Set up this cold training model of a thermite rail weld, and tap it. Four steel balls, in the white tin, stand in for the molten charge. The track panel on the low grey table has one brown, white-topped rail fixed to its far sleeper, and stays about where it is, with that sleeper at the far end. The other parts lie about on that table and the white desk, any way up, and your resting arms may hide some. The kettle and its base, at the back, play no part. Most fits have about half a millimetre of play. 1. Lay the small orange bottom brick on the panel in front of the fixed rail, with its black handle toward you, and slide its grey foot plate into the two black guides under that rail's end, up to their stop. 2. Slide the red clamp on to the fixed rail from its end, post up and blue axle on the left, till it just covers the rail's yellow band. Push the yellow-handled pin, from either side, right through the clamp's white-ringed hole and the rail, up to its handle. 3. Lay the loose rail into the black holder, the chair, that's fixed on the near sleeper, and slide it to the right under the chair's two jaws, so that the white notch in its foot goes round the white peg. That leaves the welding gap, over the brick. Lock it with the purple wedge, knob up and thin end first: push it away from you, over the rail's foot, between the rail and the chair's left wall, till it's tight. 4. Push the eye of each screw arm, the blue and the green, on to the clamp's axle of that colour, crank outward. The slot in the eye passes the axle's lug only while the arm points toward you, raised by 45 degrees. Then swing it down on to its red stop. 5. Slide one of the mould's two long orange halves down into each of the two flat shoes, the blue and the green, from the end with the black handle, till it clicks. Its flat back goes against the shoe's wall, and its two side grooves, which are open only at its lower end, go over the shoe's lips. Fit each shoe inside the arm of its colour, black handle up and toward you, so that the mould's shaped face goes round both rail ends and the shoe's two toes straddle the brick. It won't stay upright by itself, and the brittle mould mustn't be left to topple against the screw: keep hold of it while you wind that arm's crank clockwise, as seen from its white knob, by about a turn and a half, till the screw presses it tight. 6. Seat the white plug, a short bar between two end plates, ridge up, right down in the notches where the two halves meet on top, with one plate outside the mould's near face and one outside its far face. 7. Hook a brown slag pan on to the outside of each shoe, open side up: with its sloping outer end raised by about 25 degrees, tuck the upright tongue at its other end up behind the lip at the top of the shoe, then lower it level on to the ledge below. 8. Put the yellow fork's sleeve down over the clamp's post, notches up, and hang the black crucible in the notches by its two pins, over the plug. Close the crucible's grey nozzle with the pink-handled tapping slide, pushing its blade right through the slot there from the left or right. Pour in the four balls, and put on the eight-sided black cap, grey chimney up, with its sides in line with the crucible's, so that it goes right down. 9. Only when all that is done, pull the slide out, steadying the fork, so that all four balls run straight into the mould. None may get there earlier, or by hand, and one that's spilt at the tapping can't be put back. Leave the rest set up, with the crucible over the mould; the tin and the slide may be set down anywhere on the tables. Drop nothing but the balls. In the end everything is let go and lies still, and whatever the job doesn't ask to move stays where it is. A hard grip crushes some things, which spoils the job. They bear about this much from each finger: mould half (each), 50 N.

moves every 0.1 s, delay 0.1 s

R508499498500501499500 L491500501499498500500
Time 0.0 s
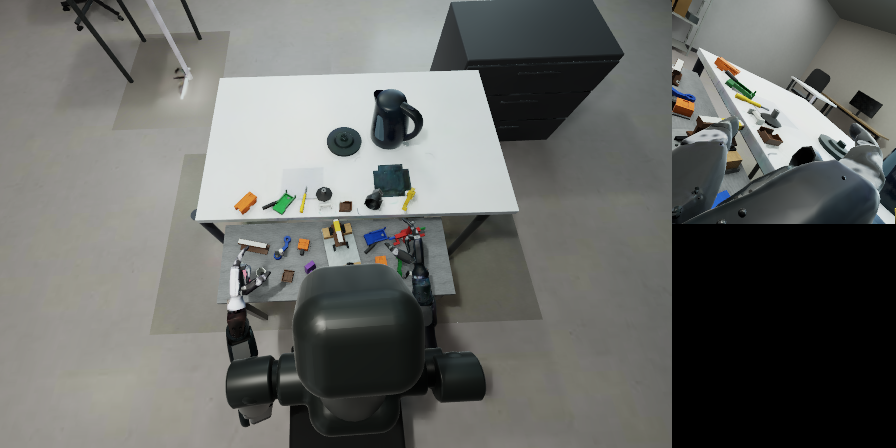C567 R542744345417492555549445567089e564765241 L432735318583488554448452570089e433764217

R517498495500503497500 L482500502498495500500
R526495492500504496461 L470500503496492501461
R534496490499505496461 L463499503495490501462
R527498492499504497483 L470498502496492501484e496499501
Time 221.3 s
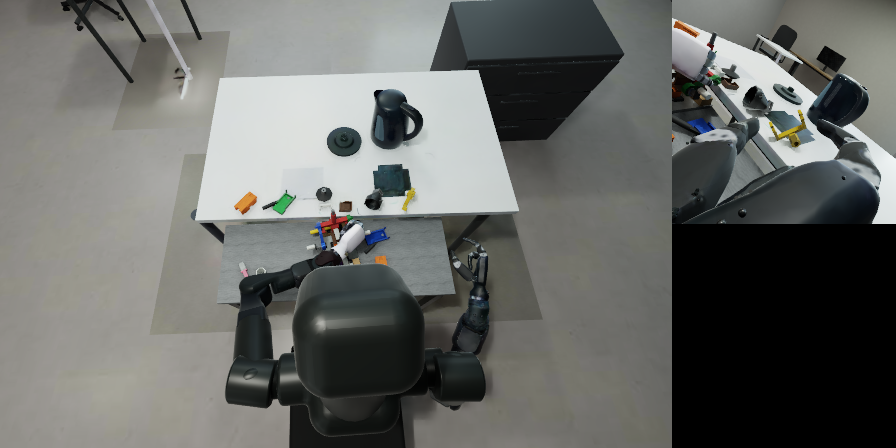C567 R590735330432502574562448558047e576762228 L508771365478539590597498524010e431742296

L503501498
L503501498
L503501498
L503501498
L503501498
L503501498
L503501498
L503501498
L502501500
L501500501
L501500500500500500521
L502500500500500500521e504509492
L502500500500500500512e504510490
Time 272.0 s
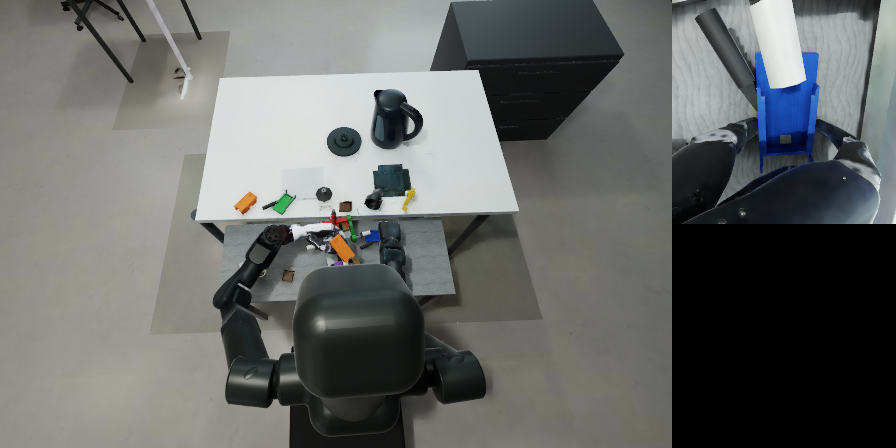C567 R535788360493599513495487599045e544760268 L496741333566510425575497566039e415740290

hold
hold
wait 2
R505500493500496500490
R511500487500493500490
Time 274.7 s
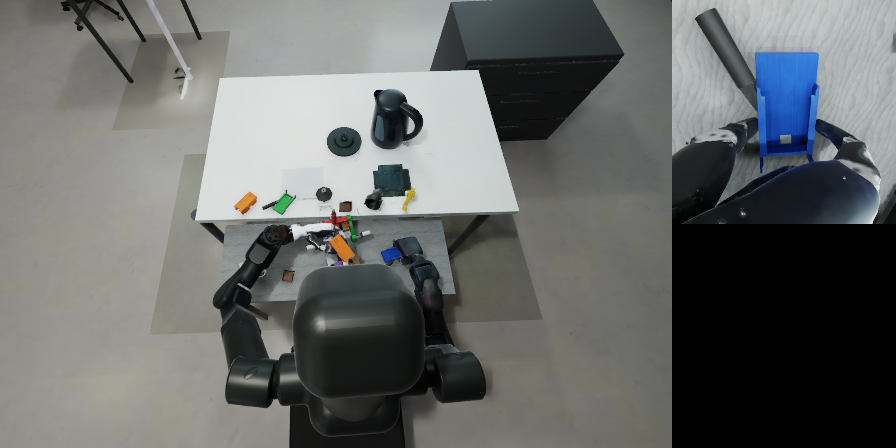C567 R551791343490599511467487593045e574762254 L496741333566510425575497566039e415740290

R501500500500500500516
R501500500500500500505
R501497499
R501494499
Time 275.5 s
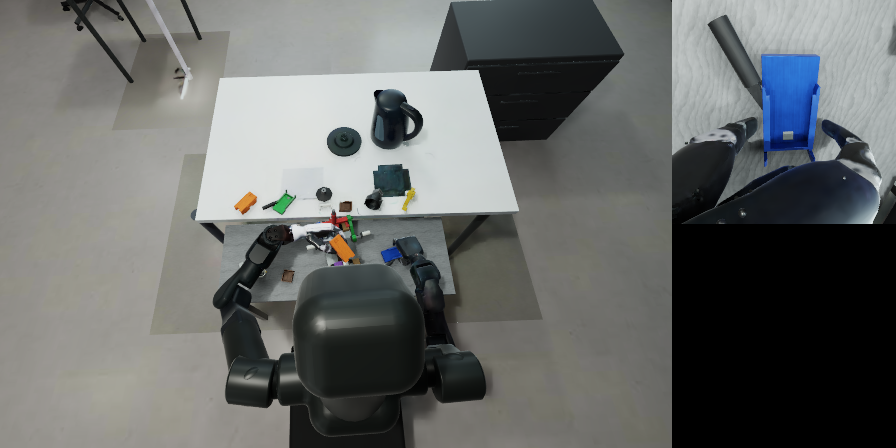C567 R551788342490599510466488593053e575762254 L496741333566510425575497566039e415740290

R502485501e508497504
R502493502
hold
hold
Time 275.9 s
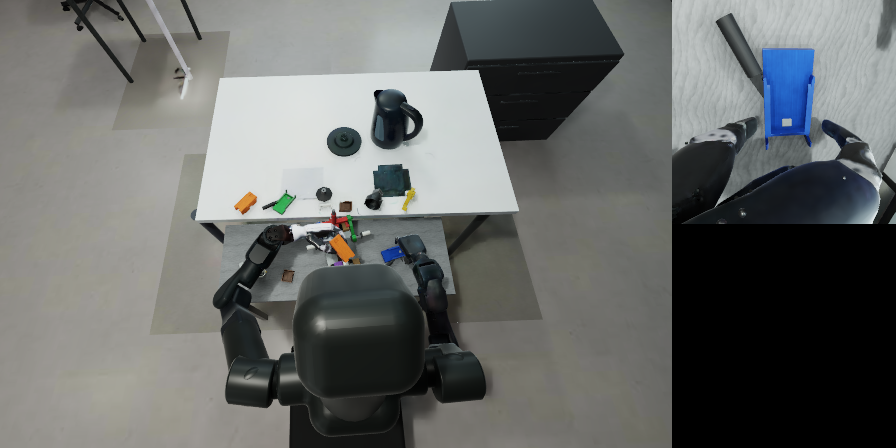C567 R552783342490599511467486593053e577762255 L496741333566510425575497566039e415740290

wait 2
R495497493499496500500
R489494486498492499500
R483492484498487499481
R480494485499484501481
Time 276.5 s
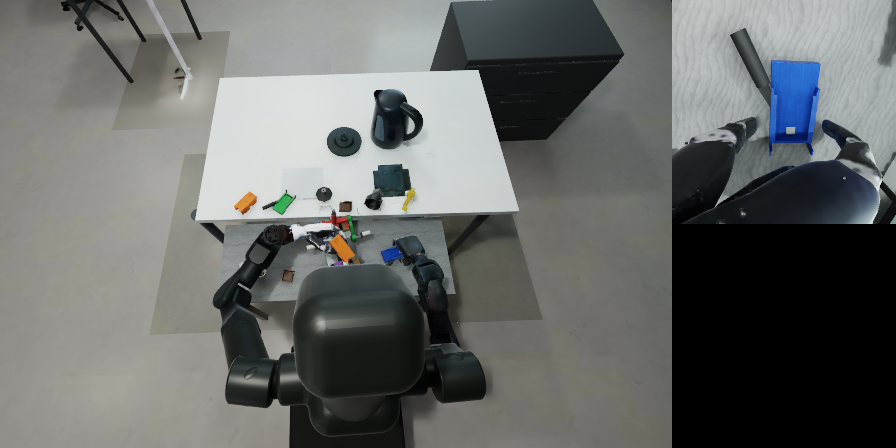C567 R549782339489599508460488591052e578761255 L496741333566510425575497566039e415740290

R488497491500489500491
R494497491498491499500e522492504
R494497488496489500500e528489506
R498496488497489499500
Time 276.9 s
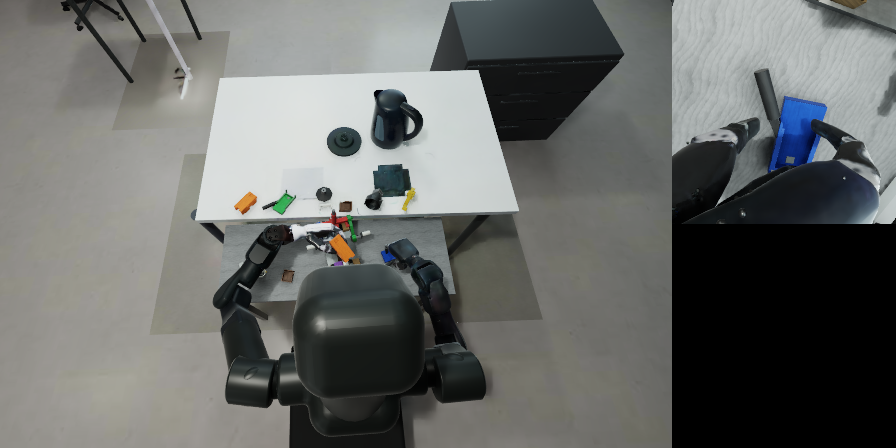C567 R542781333486599502446490583041e583760255 L496741333566510425575497566039e415740290

R503496496499494498500
R501501498500495499500
R499504498500495500500e517492503
R498507497500495500500e519490503
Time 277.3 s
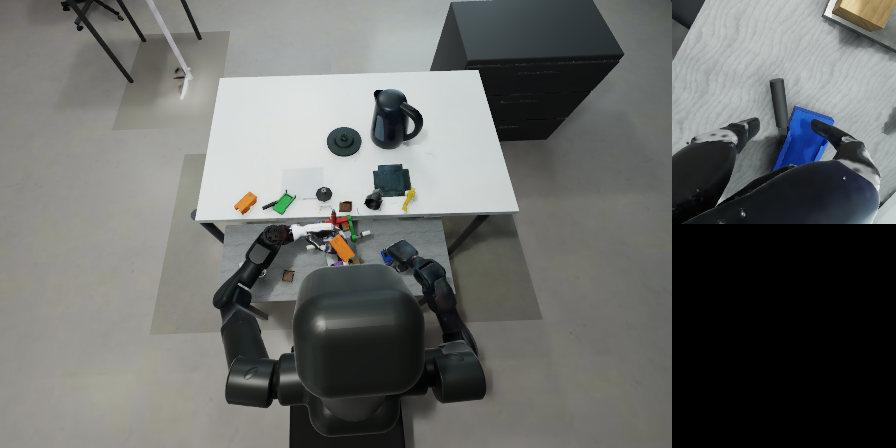C567 R542780331486599499438492578041e589757257 L496741333566510425575497566039e415740290

R502507497500495499500
R502507498500495499500
R500507498499494499500
R499504498499496500500e509494504
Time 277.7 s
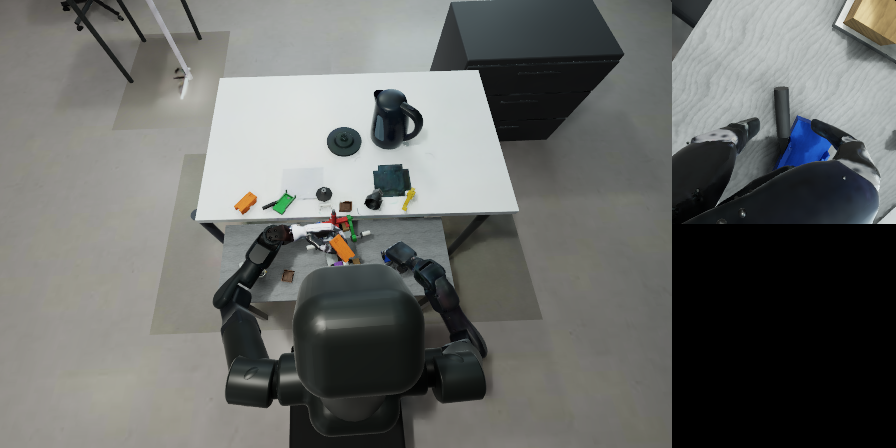C567 R542783329486599497433493573040e594755258 L496741333566510425575497566039e415740290

Re508495503
R502500502
R501499502
hold
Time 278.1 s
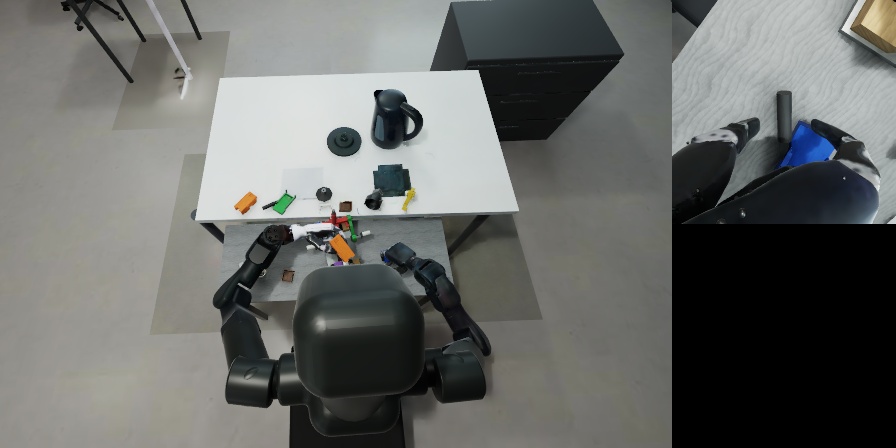C567 R541784329486599496430493572040e596753259 L496741333566510425575497566039e415740290

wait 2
R498507500
R496514499
R496518497
R495517496e504498499
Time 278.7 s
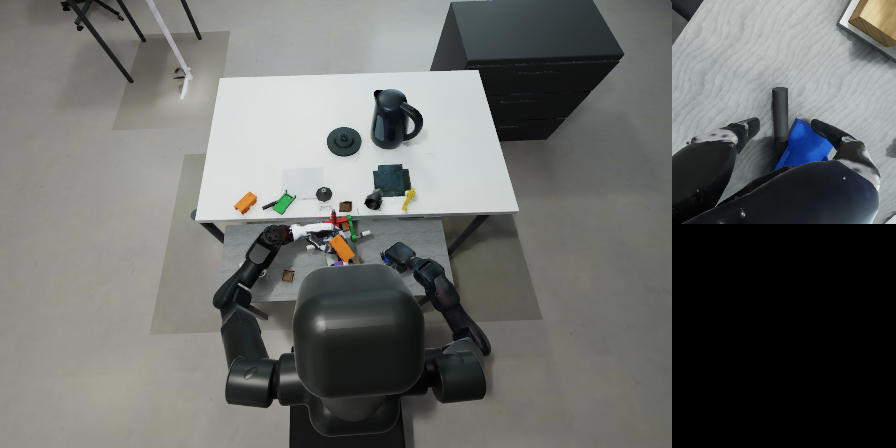C567 R541786330486599498431492572040e596753259 L496741333566510425575497566039e415740290

R496514497e507496501
R501512497
R503505500
R501502500
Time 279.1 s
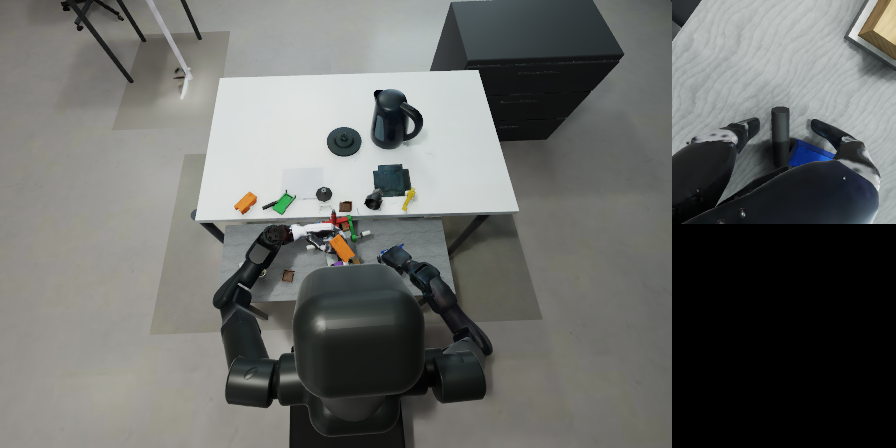C567 R539791328486599496430493571040e596753258 L496741333566510425575497566039e415740290

R501501500500499499462
R501502500500500499462e507495503
R501501500500500499490e508495503
R502501500500499499493
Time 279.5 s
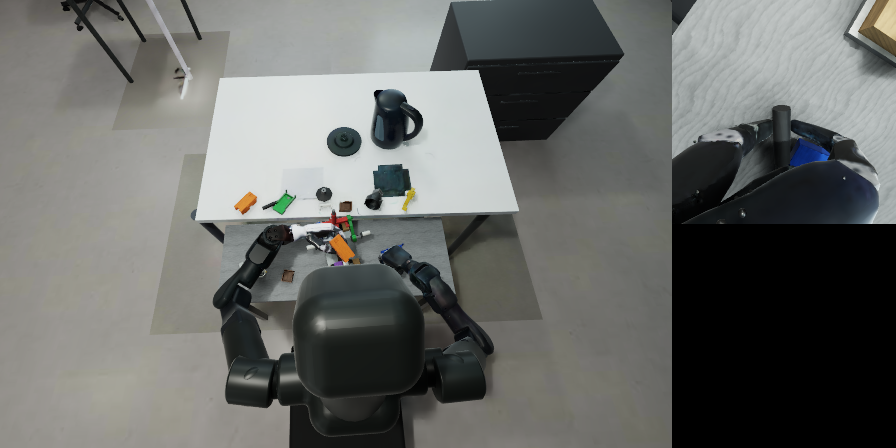C567 R539791328486599497430493572012e597753259 L496741333566510425575497566039e415740290

R501501500500500500493
R501501500500500500493
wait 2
R502496501
R503491502
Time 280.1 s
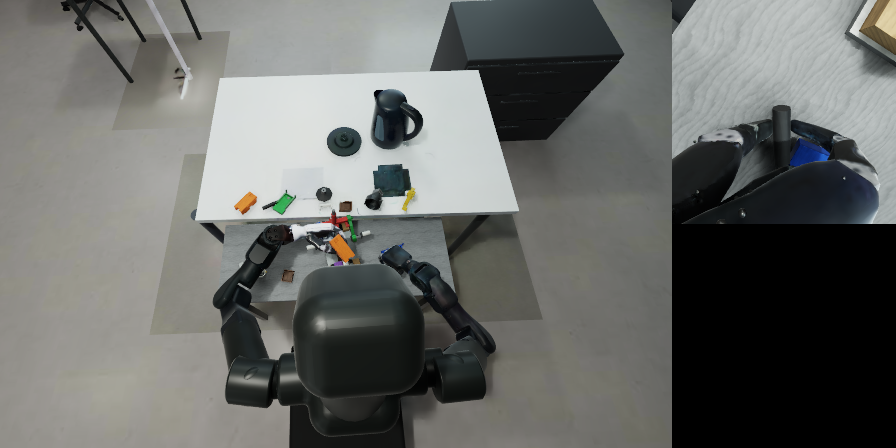C567 R539791328486599497430493571012e598752259 L496741333566510425575497566039e415740290

R502486502
R501482502
R499477502
R499475502
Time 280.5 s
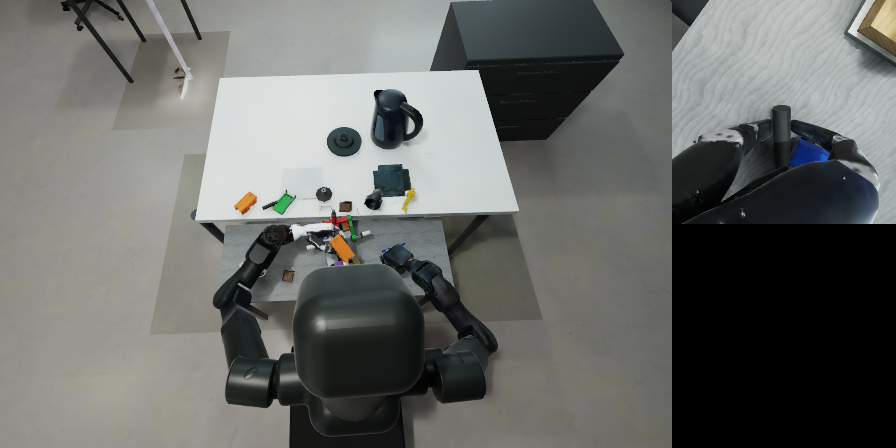C567 R540787328487599495430494571012e599751260 L496741333566510425575497566039e415740290

R499482502
R499491503
R499497501
R499498500
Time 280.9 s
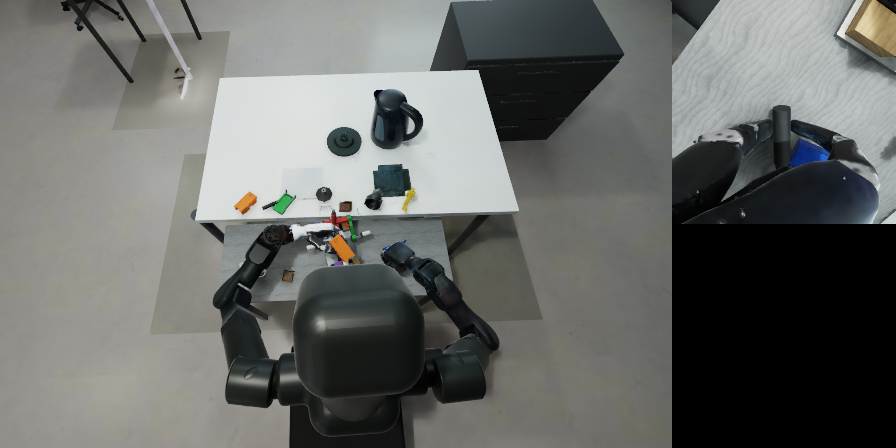C567 R540782329487599496430493571012e600750262 L496741333566510425575497566039e415740290

R499498500
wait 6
R491495494497498505493
R483489488493496511493
R480484487492496514493
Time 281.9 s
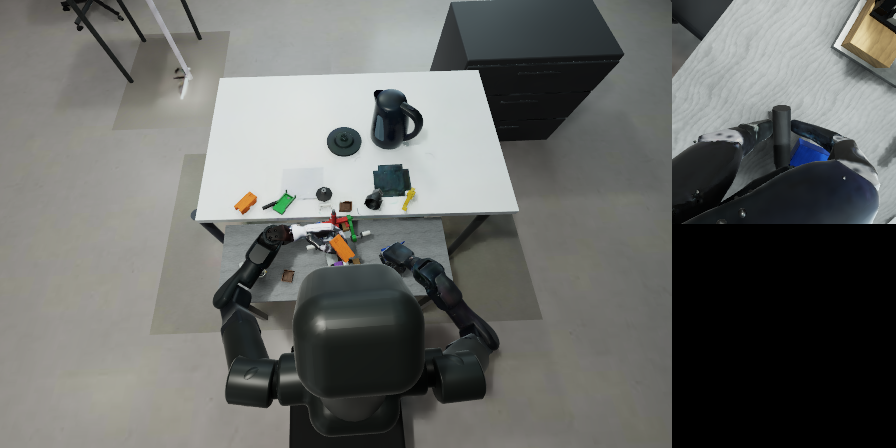C567 R539782327484598494430493571012e600750262 L496741333566510425575497566039e415740290

R482483488491496514493
R484483489490497513493
R486483490490498513493
R488482493490500513493
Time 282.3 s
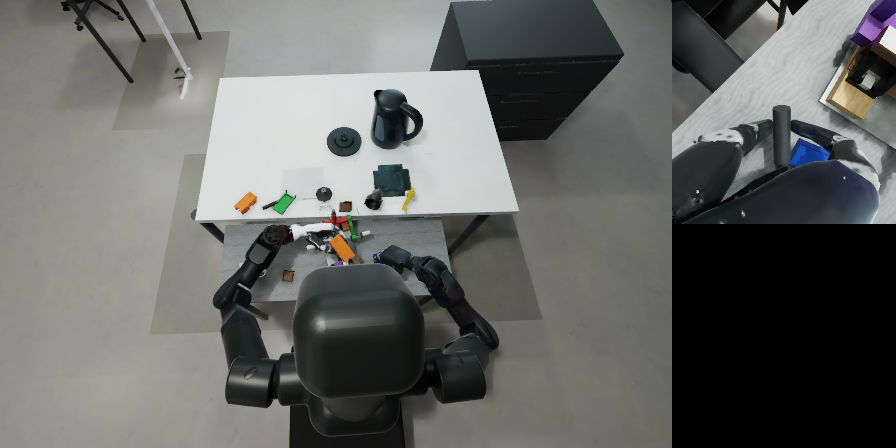C567 R531774320464590476427489568012e600749263 L496741333566510425575497566039e415740290

R490483494488502513493
R492484497488503512493
R494484499488504512493
R495485501487505511493
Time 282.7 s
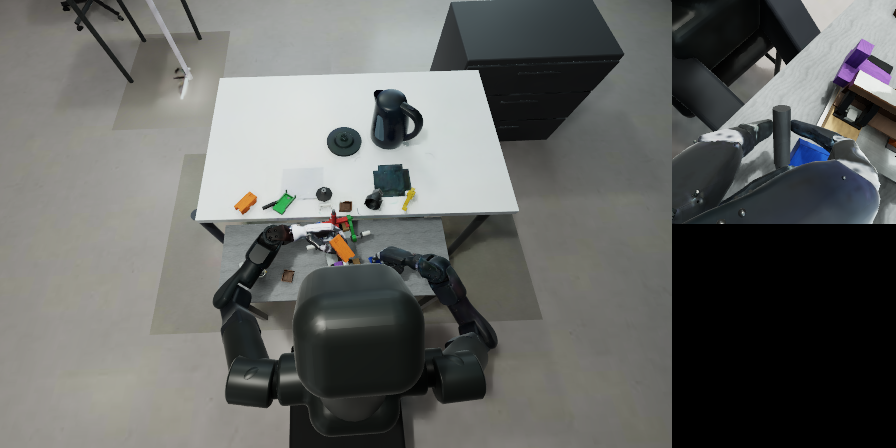C567 R528767318451579464430489571012e599750264 L496741333566510425575497566039e415740290

R496486502487506511493
R498488505487507510493e501498503
R499489506486508509493e502498503
R502492508486509508493
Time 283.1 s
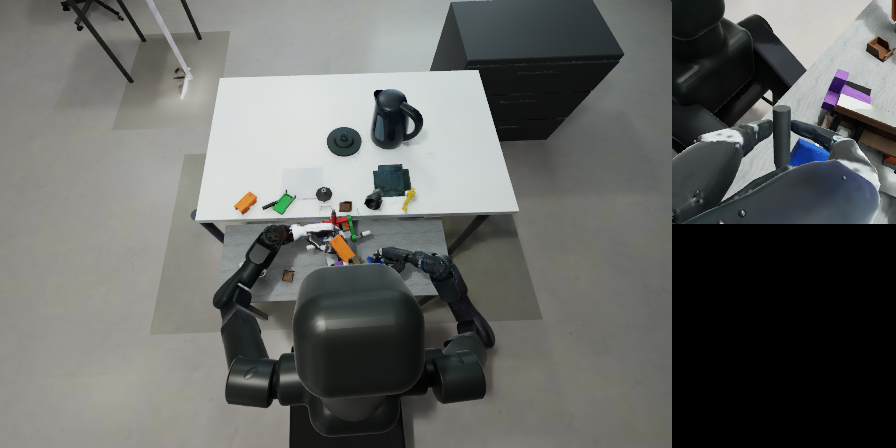C567 R526760318435560453438495578012e598750265 L496741333566510425575497566039e415740290

R503493509487509508493
R504495510487509507493
R503496510486509507493
R503497510486510507493e508494503
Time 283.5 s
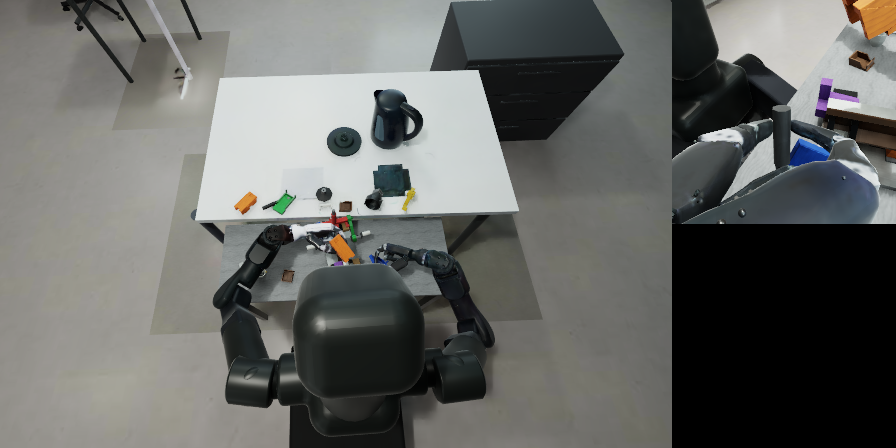C567 R528758321425545451448506585012e599749266 L496741333566510425575497566039e415740290

R503498510486510506493e536470510
R507503510485510503493
R516508513486510499493
R517507515487510499493
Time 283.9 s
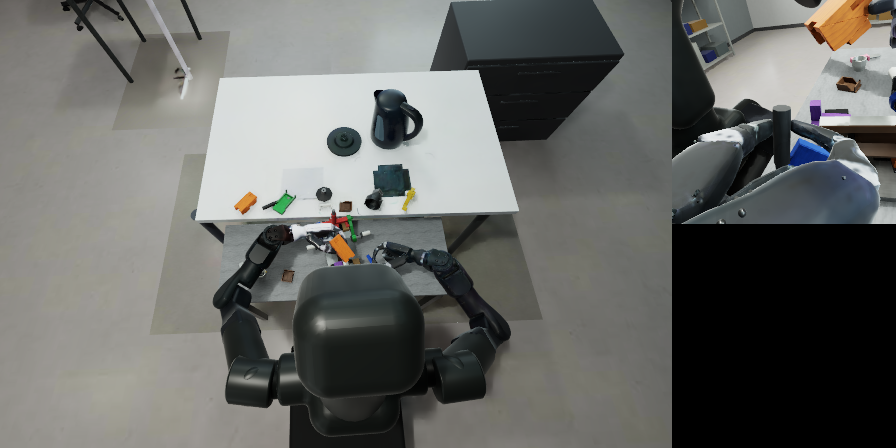C567 R526756324415524454458520588012e607742269 L496741333566510425575497566039e415740290

R513506513487510502493e519475511
R511507511486509502493
R511508512486509502493
R509508512486510503493
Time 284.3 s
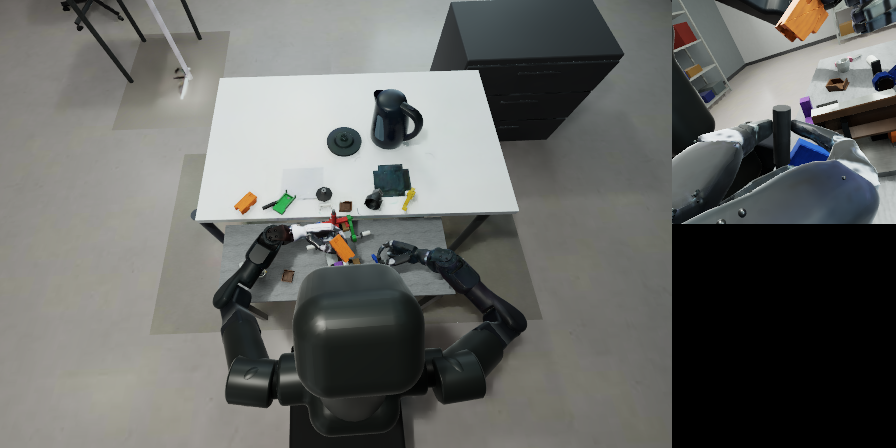C567 R530758328409513460467535587012e614734272 L496741333566510425575497566039e415740290

R508508512487511503493
R509510511486510502493e506487508
R509510511486510502493e506487508
R511510514487511501493
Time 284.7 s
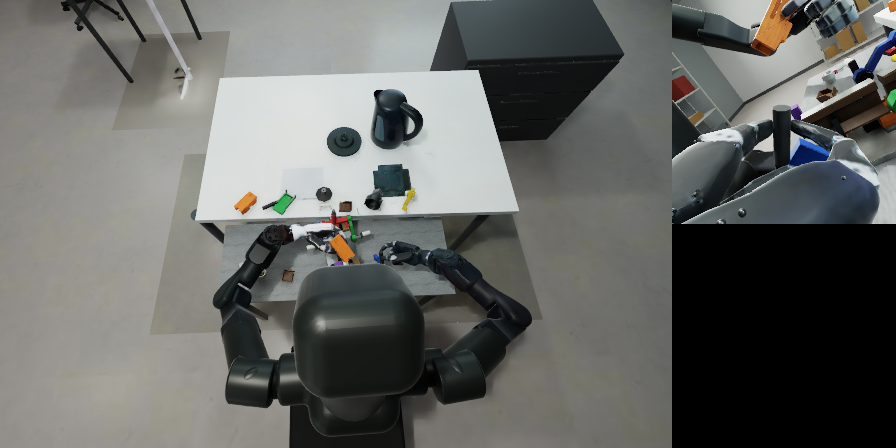C567 R532761332404500473477555581012e616730275 L496741333566510425575497566039e415740290

R512509515488511502493
R513509516487512502493
R515510516487512501493e504488508
R517510516488512499493
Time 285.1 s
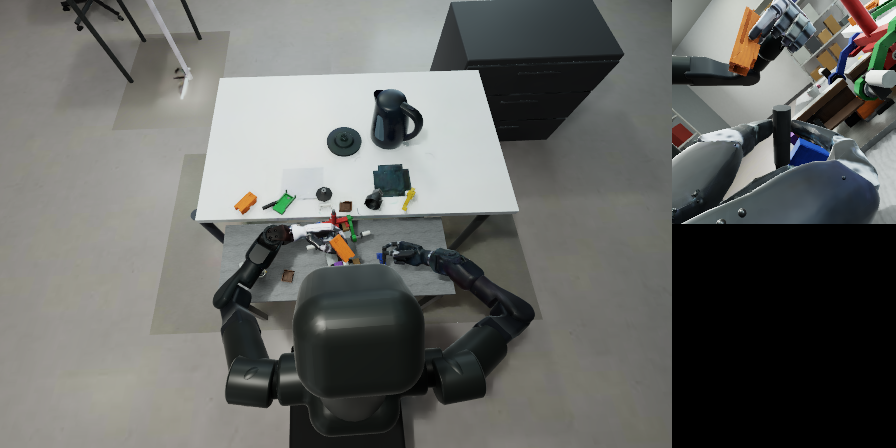C567 R536764338401492490487569571012e617727277 L496741333566510425575497566039e415740290

R520508519489513498493
R522507520488513499493
R523507519488513498493
R525507519489513497493
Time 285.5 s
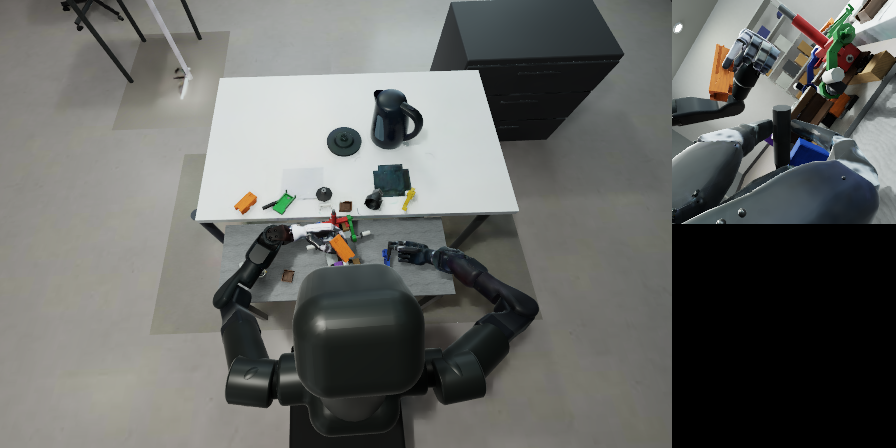C567 R542768344401492509499581558012e618723280 L496741333566510425575497566039e415740290

R524505518491512497493
R519503514494509498493
R515504510496507498493
R513505508496506498493e502485510
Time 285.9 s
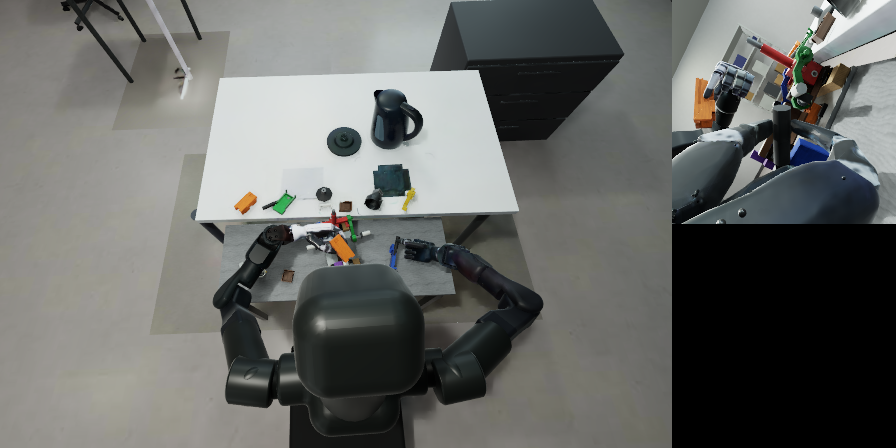C567 R550769350403497524509587548012e619718282 L496741333566510425575497566039e415740290

R512506506496505499493e502483512
R512503508497504498493
R508501509500503499493
R503504506
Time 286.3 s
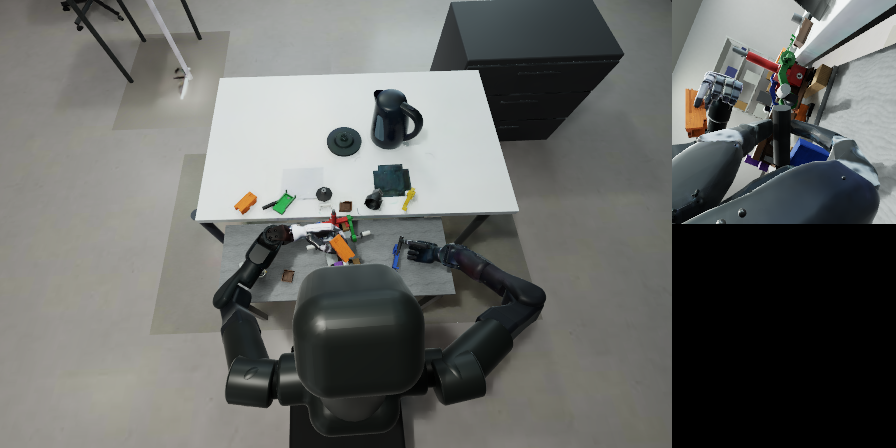C567 R553772352404500529512590541012e620714285 L496741333566510425575497566039e415740290

R501508502e497493510
R500509501e497492511
R500506501
R500499505
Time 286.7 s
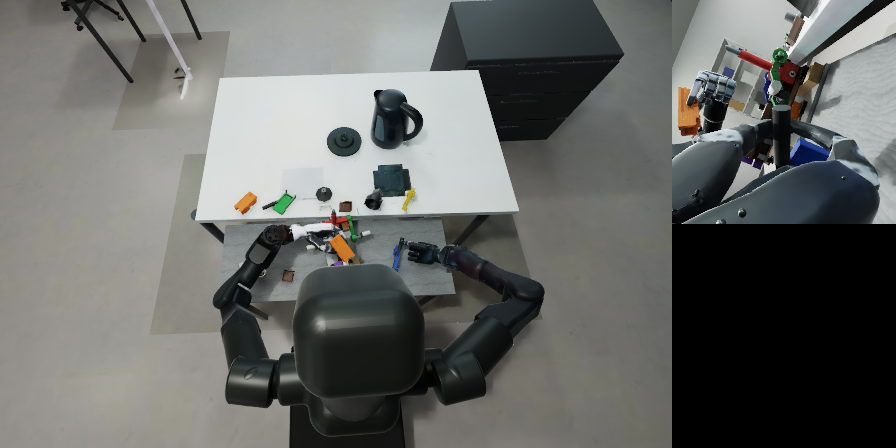C567 R554776351404501530513591540012e619713287 L496741333566510425575497566039e415740290

R500499504
R500500502
hold
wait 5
R500502500
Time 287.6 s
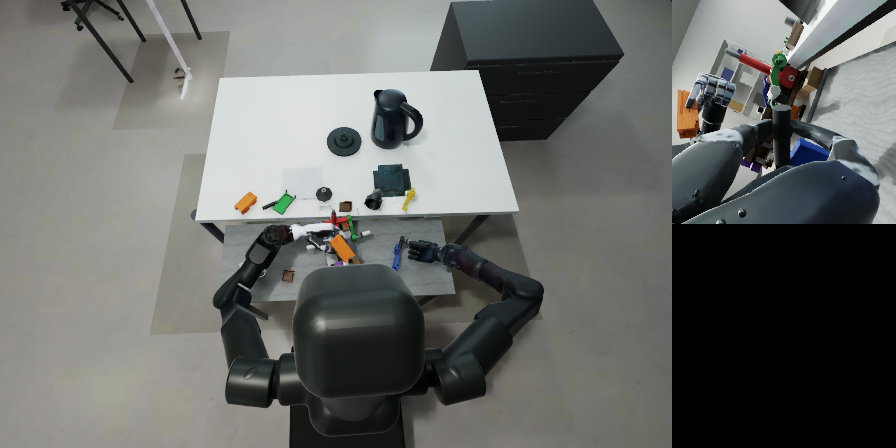C567 R555775352405501530514590542012e619713288 L496741333566510425575497566039e415740290

R500504501500499500493
R500505501
R500505500e496493510
R499505499e496491512
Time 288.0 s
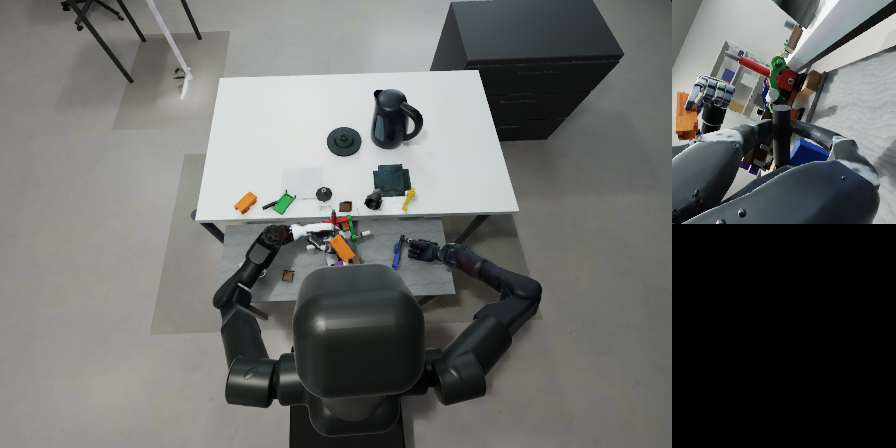C567 R555776353405500530513590542012e618713288 L496741333566510425575497566039e415740290

R500503501501498499493
R501501505
R501503503
R500503501
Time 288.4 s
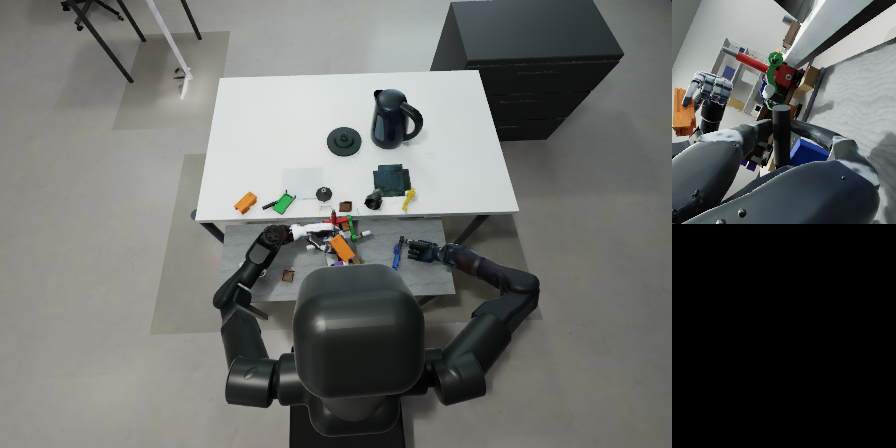C567 R555778354404500529513590543012e617711291 L496741333566510425575497566039e415740290

Re498496504
Re499496504
hold
hold
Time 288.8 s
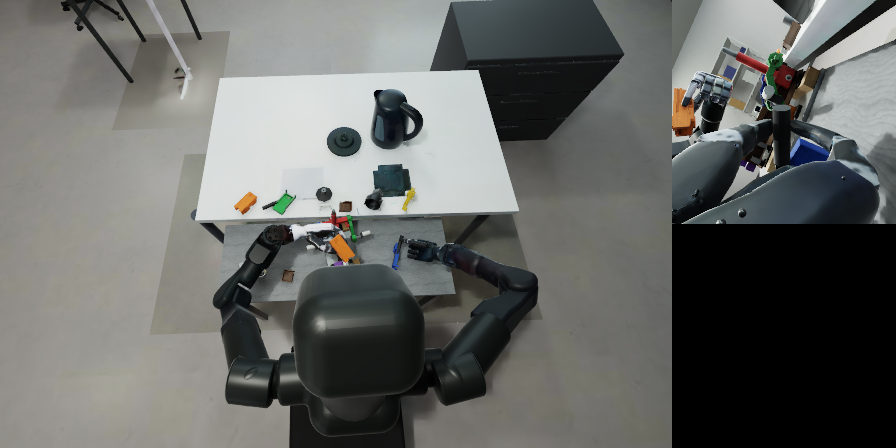C567 R554778354404499529512589543012e616711292 L496741333566510425575497566039e415740290

hold
R500501499500500500537
R500500500500500500537
R500500500500500500523
R500500500500500500506
